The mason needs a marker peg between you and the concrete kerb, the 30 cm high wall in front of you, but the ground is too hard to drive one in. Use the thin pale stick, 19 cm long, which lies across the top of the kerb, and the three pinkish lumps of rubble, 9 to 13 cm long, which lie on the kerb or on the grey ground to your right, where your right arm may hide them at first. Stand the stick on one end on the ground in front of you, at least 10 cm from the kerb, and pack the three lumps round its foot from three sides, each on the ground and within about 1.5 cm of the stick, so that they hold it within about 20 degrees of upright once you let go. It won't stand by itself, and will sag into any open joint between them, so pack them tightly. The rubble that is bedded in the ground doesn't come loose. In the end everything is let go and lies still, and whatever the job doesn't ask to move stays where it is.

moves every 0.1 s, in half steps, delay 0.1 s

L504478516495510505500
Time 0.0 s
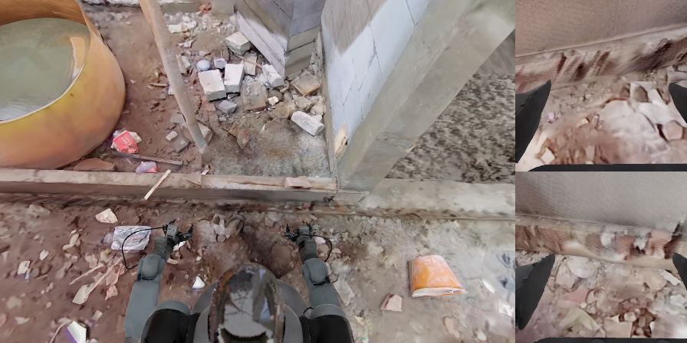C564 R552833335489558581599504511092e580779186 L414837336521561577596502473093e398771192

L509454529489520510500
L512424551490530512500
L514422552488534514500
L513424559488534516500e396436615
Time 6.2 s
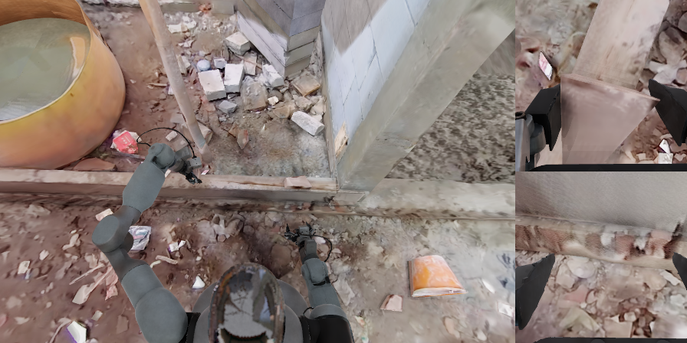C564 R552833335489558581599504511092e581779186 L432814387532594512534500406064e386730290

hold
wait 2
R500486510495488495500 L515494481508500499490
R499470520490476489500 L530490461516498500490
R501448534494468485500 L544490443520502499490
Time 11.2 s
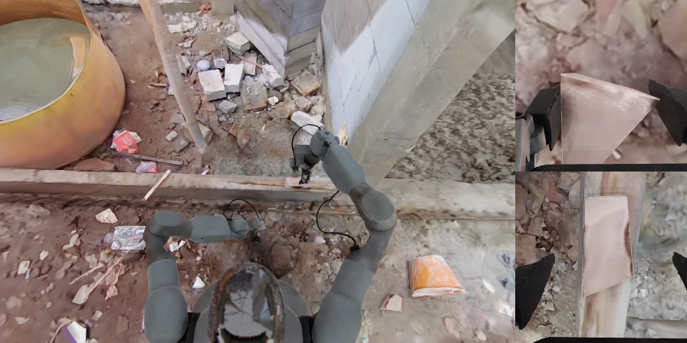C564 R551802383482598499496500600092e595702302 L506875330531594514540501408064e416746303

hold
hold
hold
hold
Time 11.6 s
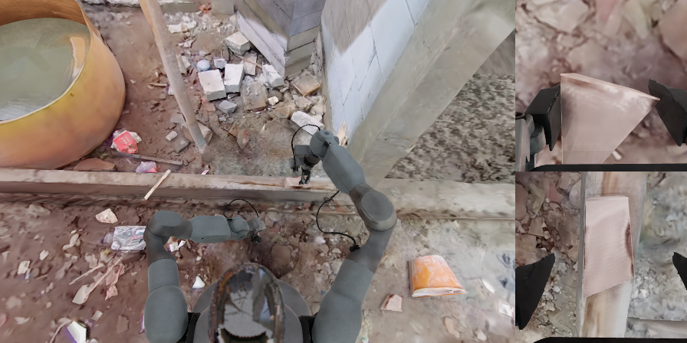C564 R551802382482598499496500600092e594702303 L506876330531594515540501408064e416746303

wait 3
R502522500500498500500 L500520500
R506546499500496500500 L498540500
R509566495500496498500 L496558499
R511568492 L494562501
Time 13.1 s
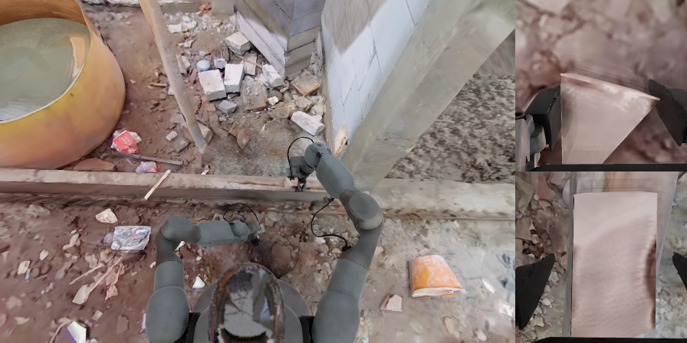C564 R550824382482598499493500600086e590713305 L506892330531594514540501408064e424755300

R504504499500500500460 L500502498500500500512
R502504500500500500460 L498502498500500500505
R502504500500500500460
R502504500500500500460
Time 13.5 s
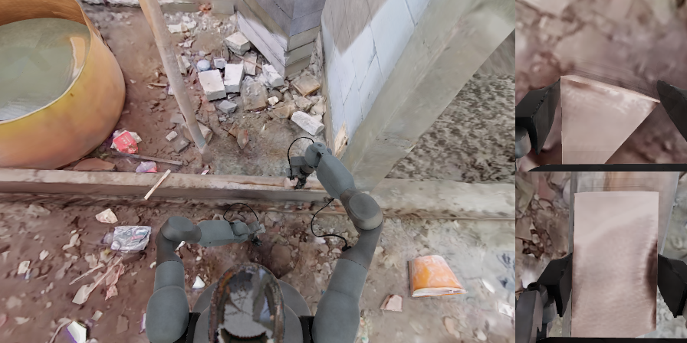C564 R550824382482598499492500600058e590713305 L507892330531594515540501408077e424755300

R502504500500500500460
R502486500 L493480497
R502468500 L491458495
R502460502 L494444499
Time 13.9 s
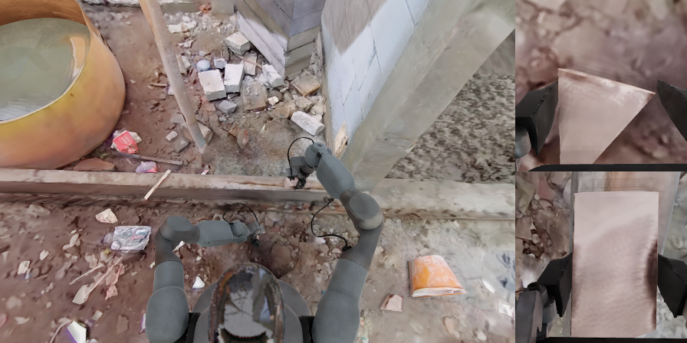C564 R550823381483598498492501600058e591712305 L504889329531594514540501408077e422753300

R502458510 L499446496
R501466506 L497454494
R501472504 L497462496
R501478506 L500474498
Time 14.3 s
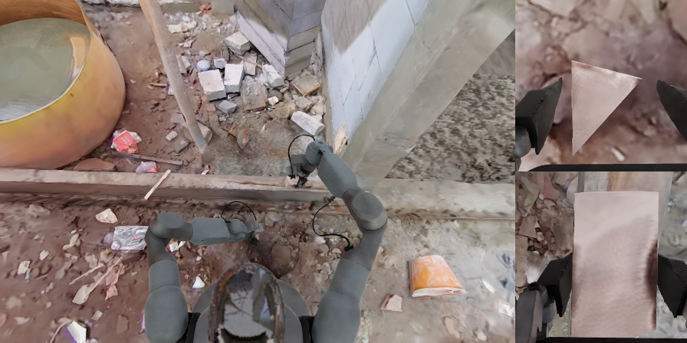C564 R550819381483598498492501600058e592710304 L503881329531594514540501408077e417748302

R501484506 L502480498e502474514
R501488504 L500480498e504472516
R501488504 L498480502
R499488506 L498484498
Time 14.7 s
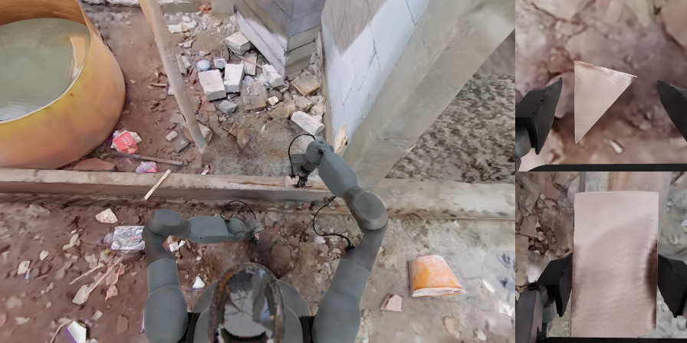C564 R550818381483598498492501600058e592709304 L503876328532594514540500408077e415744304

R499488506 L494486499
R501492504 L496486499
R500496502 L498488498e506478513
L498492500e510480513
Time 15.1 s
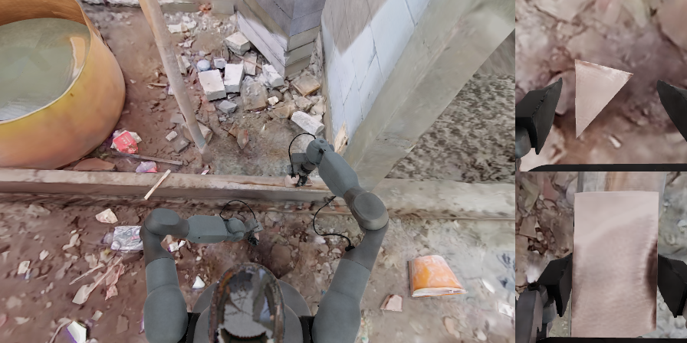C564 R550817382483598499492500600058e592709304 L503874328531594514540500408077e414742304

L500496502
hold
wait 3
R488496477507508503490 L481486505511508506500
R479492457515516506490 L459472508520516511500
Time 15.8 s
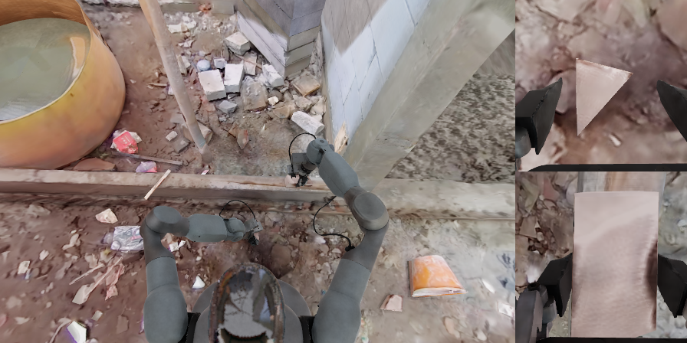C564 R550816382482598500494499600058e594708302 L502873329531594516539502408077e415739305

R469490432517516507490 L446462506524522514494
R460490423520516509490 L446462504527524516494
R454488422520516509490 L448460502526526514491
R456488422520516509490 L447462500524524514494e487448508
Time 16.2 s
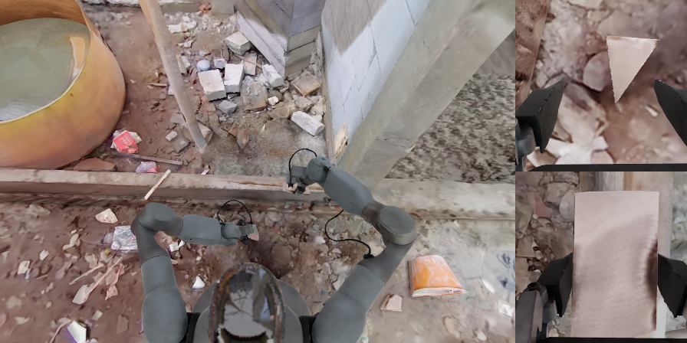C564 R547814372480596517510485598058e610707291 L492866332524592529523524406072e410731306

R454496422520516509490 L442462505527524516493e491446509
R455502420518516509490 L448460504526526514495
R454512422520516509490 L442462503524524514493
R454520426520516509490 L440464505527522516495
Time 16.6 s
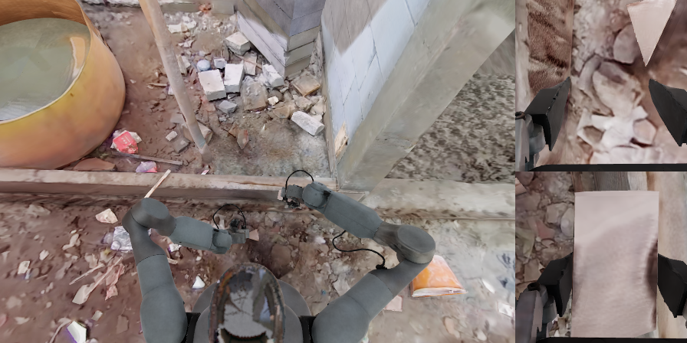C564 R538813357478590537528470591058e621711279 L479856334521587545501546411063e408720307

R459530427513516506490 L440464505527524516493e499458504
R461534433509518505490 L440466503524524514495e503456506
R460540439499520504490 L436466508526524514493
R458548438489522506490 L436468508526522514495
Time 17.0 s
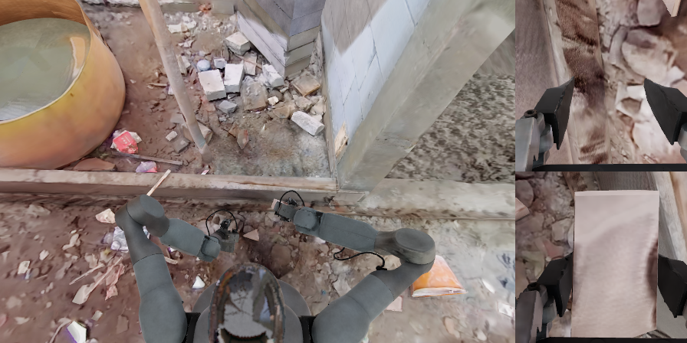C564 R531819345481587545543467584058e620712280 L467848336521578559481562424056e406713308

R460548448488524504490 L430470507523522517494
R462548453490524503490e462530540 L434470508523522517500e507468505
R459550456491520505490e460528541 L431472511517524518500e518454509
R463556457490520503490 L432476506509528521500
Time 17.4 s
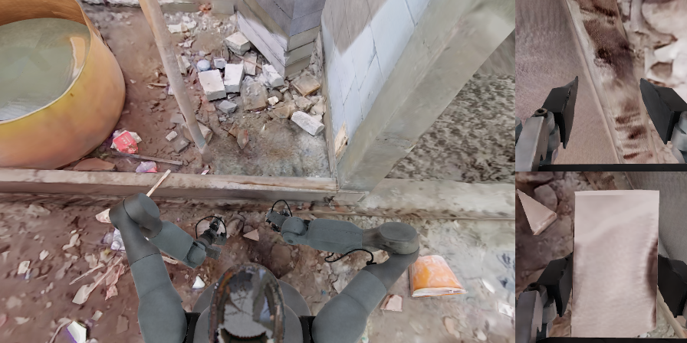C564 R525828337485590541558474578058e614718286 L456843338523571566464570438051e405707307

R469560458490522502490 L429472515509526521500
R468558460490520503490 L431474511509526521500
R466558463491520505490e453526534 L431476511507526521500
R468560464490520503490e447524536 L429478515507526519500
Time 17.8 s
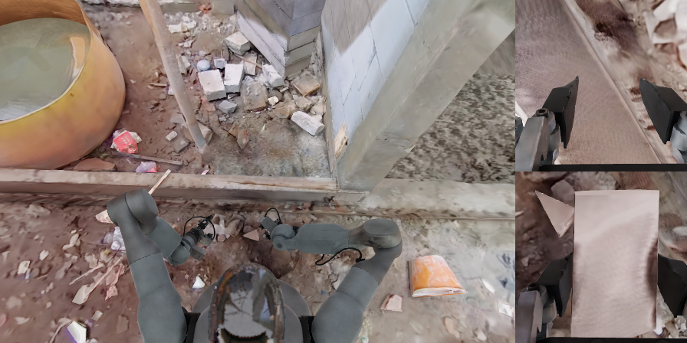C564 R519839329489593536570482569058e607727291 L443837340526570566443566451050e408697308

R472558466492518501490 L428478517509524519500
R472558464492520501490 L426478517509524521500e484472486
R469562458490520503490 L428478517509524521500e473474482
R466560461490520503490 L422478520509522519500
